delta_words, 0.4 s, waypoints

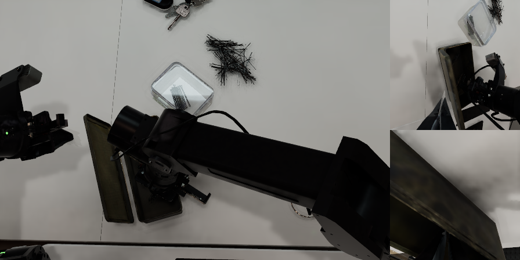R -110 807 167, -22 97 -9, 84 14 -53, 4. L -240 681 220, 50 82 26, 85 -53 4, 0. Camera 844, -5 95 32, 100 5 0

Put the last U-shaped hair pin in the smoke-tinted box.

R away 2 tipaway 1 close 4 L up 1 tipaway 0
